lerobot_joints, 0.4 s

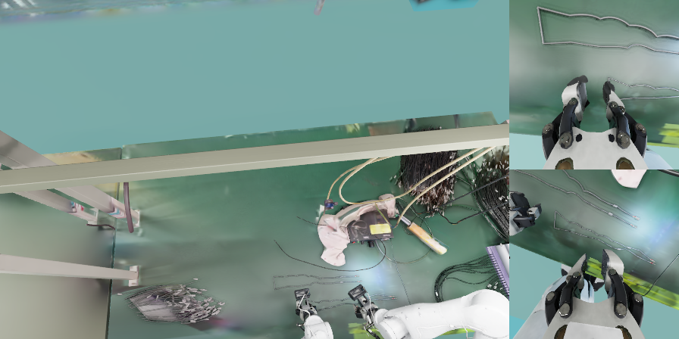R joints -134 84 134 -131 95 34 -16, 277 -22 190, 30 19 -93, 32 -94 -9, 25. L joints 84 -48 -49 -124 62 51 -66, 314 201 66, 44 2 -90, 2 -100 -2, 26. Camera 427 423 1628, 37 -6 -93, -17 -99 0
{"right_j1.pos": -134.3, "right_j2.pos": 83.7, "right_j3.pos": 133.8, "right_j4.pos": -131.1, "right_j5.pos": 95.0, "right_j6.pos": 34.4, "right_j7.pos": -16.3, "right_grip.pos": 21, "left_j1.pos": 84.0, "left_j2.pos": -48.4, "left_j3.pos": -49.5, "left_j4.pos": -123.8, "left_j5.pos": 62.3, "left_j6.pos": 50.6, "left_j7.pos": -65.6, "left_grip.pos": 21}

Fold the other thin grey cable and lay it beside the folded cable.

{"right_j1.pos": -129.4, "right_j2.pos": 80.1, "right_j3.pos": 129.7, "right_j4.pos": -135.9, "right_j5.pos": 88.9, "right_j6.pos": 33.8, "right_j7.pos": -13.7, "right_grip.pos": 21, "left_j1.pos": 88.6, "left_j2.pos": -55.3, "left_j3.pos": -50.2, "left_j4.pos": -121.7, "left_j5.pos": 69.5, "left_j6.pos": 48.8, "left_j7.pos": -66.9, "left_grip.pos": 22}
